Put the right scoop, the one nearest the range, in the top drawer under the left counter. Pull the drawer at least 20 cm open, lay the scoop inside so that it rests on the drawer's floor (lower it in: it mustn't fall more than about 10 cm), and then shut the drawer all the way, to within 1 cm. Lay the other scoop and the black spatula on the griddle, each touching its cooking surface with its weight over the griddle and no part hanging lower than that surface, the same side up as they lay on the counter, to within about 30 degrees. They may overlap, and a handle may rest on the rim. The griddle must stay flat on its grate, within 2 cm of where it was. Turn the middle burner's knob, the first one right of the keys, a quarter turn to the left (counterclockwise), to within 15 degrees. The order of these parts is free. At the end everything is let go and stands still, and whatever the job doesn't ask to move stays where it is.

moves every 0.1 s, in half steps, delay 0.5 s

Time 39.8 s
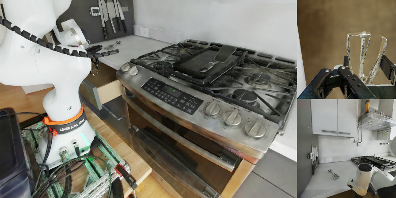C536 R396620494517598514430522432056e409479402

R495524511
R496518509
R497510507
R495502506
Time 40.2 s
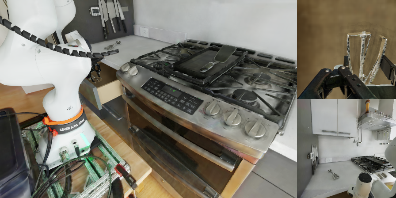C536 R396633494517598513430522432056e407485409

R495496506
R496496505
R497496503504500502516
R497496503502500501516
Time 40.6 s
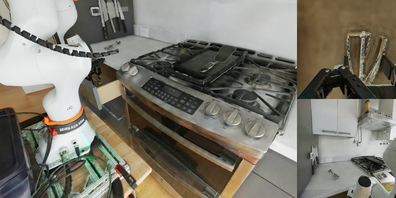C536 R396637494517598514430522432056e406488411

R497498501502500501516
R500498500502500501511
hold
hold
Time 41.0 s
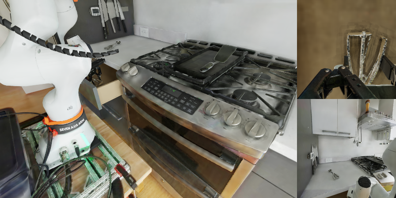C536 R396637495517598514430522432056e406489412

hold
R502500496
R502500496
R502500496
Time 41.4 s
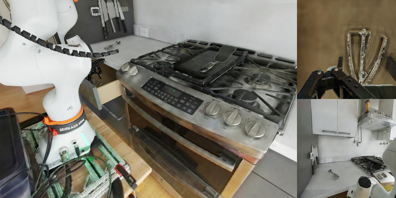C536 R395637495517597515430523433072e406489412

R502500496
R500500496
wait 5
R500480500
R500462500
R501418498500500500494
R501378494498500499494
R501344487496500498480
R500324480494498499485
R495322472494498499472
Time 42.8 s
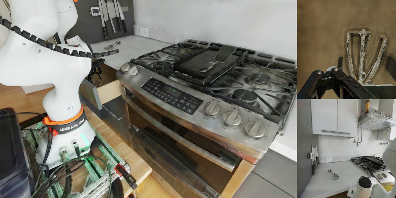C536 R395637495516597516430523433072e407487410

R492330464494498499482
R474358445498498495473
R457384428501498492480
R428428402507498485483
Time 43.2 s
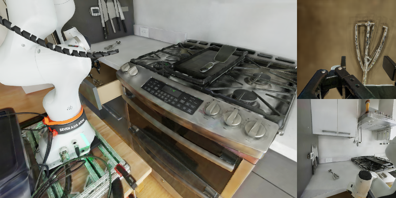C536 R395619498517597518429525434053e409480403

R404460381514500478492
R386486364519502471487
R376498355523502469493
R381502359525502468488
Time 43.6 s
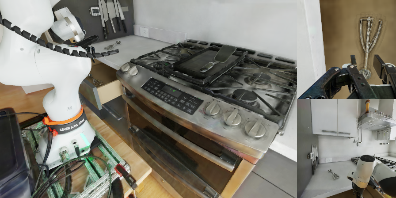C536 R392596495519596520430527434025e412470389

R385502370527504468493
R410522397529504469491
R428542420529504469500
R459586455526504470500
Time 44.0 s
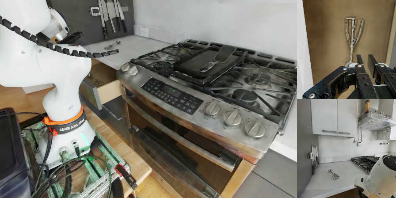C536 R375593478529591529435541436010e409466379

R480624482525504469500
R494632504521504472500
R494628517520506476500
R502592534515506481500
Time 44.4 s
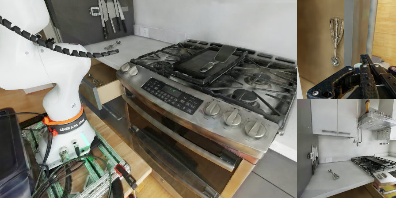C536 R358595460542581542442559443000e402466376

R513558545511504485500
R522524554509504491500
R531502558506502492500
R534492557504502495500
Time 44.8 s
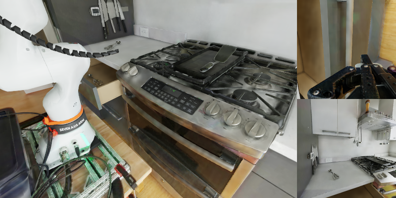C536 R358612455551570550450571451000e392473384

R535490555
R535492553
R538494552
R545494557
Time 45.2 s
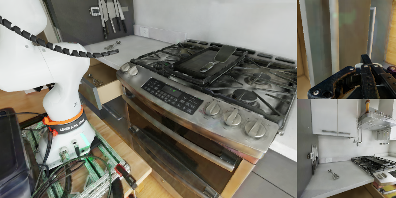C536 R361620460554566552453575454000e386479391

R556490566
R585486590501500494500
R608484612501500494500
R627482627500502491500
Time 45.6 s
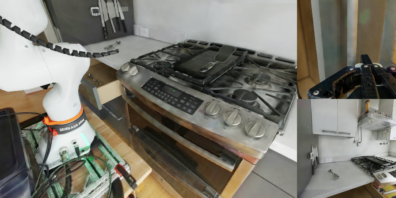C536 R367620466555565553453576456000e387480392

R637482635500502491500
R633482634500502491500
R626482626500502491500
R607482609501502492500
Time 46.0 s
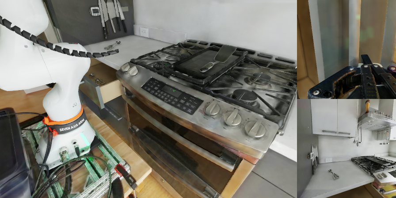C536 R373621473553566553452575455000e390480395

R587482596501500492500
R566484582501500492500
R551486573501498494500
R537488565
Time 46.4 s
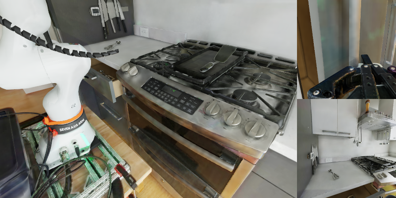C536 R391621488554566552451575455000e396481400

R529490557
R526490555
R527490553
R526490555
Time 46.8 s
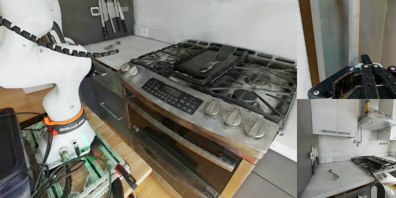C536 R402620498555565552452576456000e399482403

R528488556
R526488551501498494500
R521486547501498494500
R514486541502498495500
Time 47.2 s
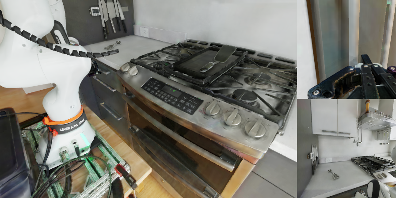C536 R406620501555566552452575456000e401483405

R512486538
R509486535
R509486535
R510486533
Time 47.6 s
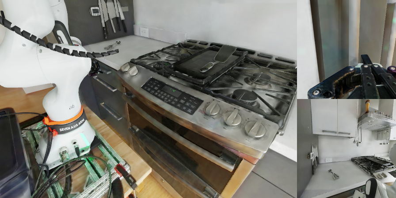C536 R408621503555566551452575455000e401484406

R508486532
R507486527
R504486521
R501486513
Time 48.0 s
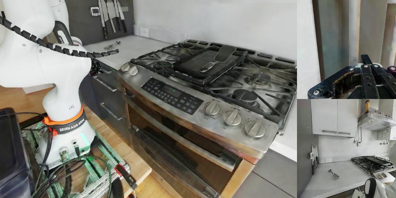C536 R408621504555566552452575455000e401485406

R499488506
R500488504
R500488504
R486484492
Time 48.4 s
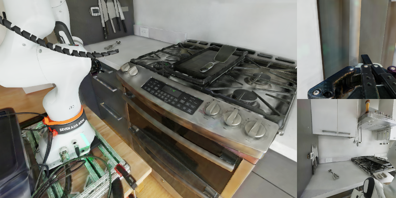C536 R409621507555565552453576455000e401485407

R474480480
R448468455
R426458430500502500500
R430432421497512507514
R449414414493522515507
R477382420487536529517
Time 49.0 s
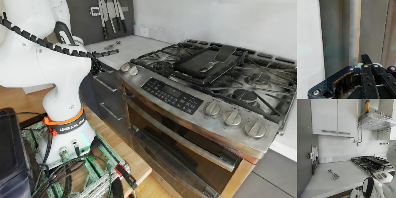C536 R409620508555565552453576455000e401485407

R498356427485544539508
R509346445483550547523
R514350458484550550513
R521382503488552552532
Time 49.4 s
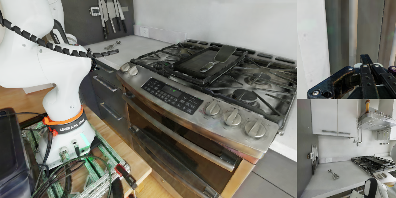C536 R399611506555565553451576458011e401481402

R522416543492552551524
R524452588496552553540
R526476619499552552535
R523498644501552551536
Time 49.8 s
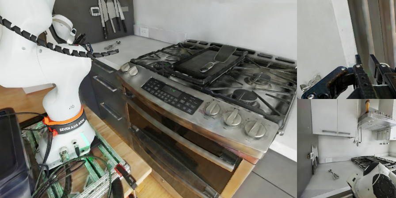C536 R400586506550578538427562470028e407472392

R519514659501552551528
R512534670505550548519
R507548676507548547510
R498566661508544541500
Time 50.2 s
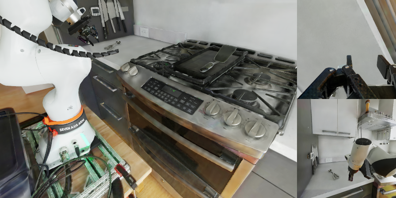C536 R407567518536588530409540492055e413471391

R493578644507540538500
R481596601502530529500
R471606566498522523500
R464602532496516518500
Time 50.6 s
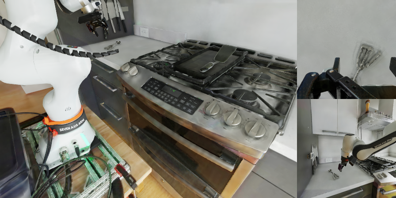C536 R416562542523593530403518517083e415481405

R458592510495512515500
R458568501496508514500
R460550495496508514500
R461538494496508514500
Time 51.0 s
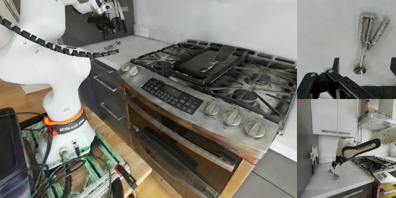C536 R420569561516593533405506530083e417496419

R462534492496508514500
R463536490494506513500
R464540488494506513500
R470536489494506508500
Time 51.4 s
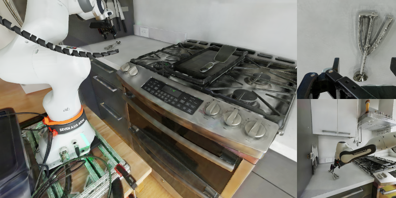C536 R420576563516593532405505532083e417502423

R482526492495504506500
R492512494
R497500497
R502494496
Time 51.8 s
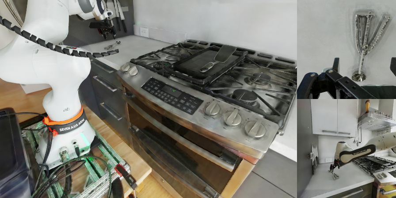C536 R418577563514594532406502533083e416503423

R502494496
R502496496
R502498496
hold
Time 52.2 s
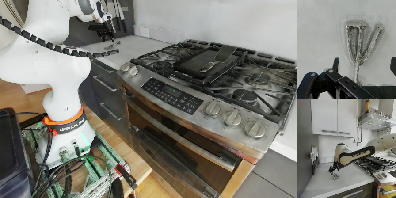C536 R415582562511595530406500535083e416504424

hold
hold
R502518505503498497500
R503536512506496496500
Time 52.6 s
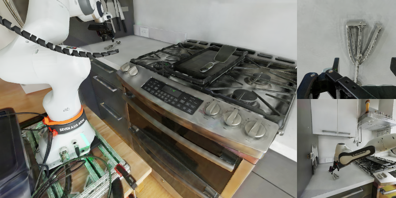C536 R415581562511595530406500535083e416504424

R503552512506496496500
R505564513508496497500
R506562511506496496500
R508552508506498496500
R506532507506498496500
R506518507506498496500
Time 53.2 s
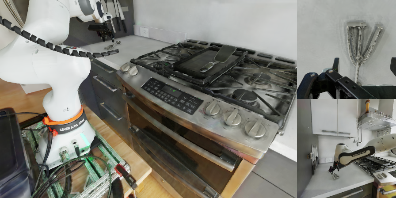C536 R415582562511595530406500535083e416505424

R506508505506498496500
R506504505504498495500
R506506505504498495460
R506506505504498495460
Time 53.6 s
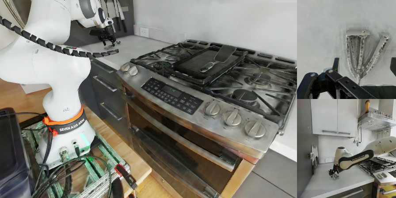C536 R415591563511595530406500535083e416508425

R506506505504498495460
R505506502503500497460
R504504500501500498460
R503500499501500498460
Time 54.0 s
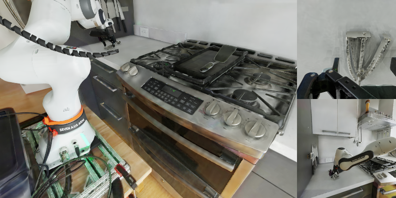C536 R415591563511595531406499534081e416508426

R501500498501500498460
R501500498500502500460
R500500496500502500460
R500500496
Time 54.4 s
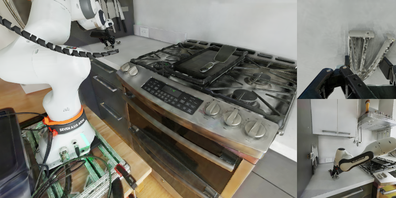C536 R416592564511594533406500533051e416508426

R500500496
R500500496
R500500496
R500500496
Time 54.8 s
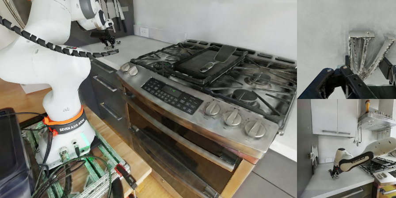C536 R416592564512594533406500534051e416508426

hold
hold
hold
R498482499
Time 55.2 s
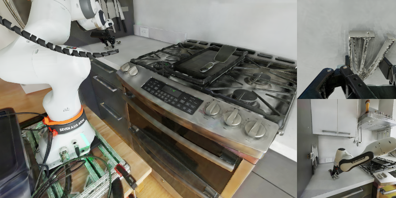C536 R416592564512594533406500534051e416508425

R498464499
R497422497
R499380493
R517364472
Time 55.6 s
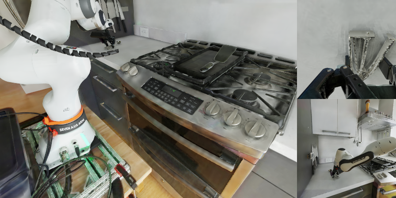C536 R416592564512594533406500534051e416507425

R535364452497502501490
R568396416496506500490
R595430385496508500490
R616456359495508502490
R621466346499508502490
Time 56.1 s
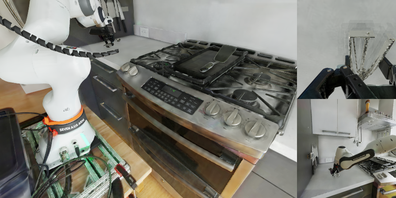C536 R416582563513593534406500535051e417502422

R623468338499506502490
R617466335501506503490
R615464336501506503490
R610460341504506502490
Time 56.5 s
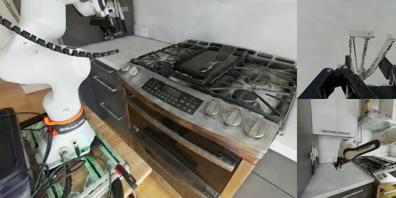C536 R428570552515594532408501540051e420489413

R610460346504504502490
R611458350504504502490
R611458355504504502490
R612458362505506502490
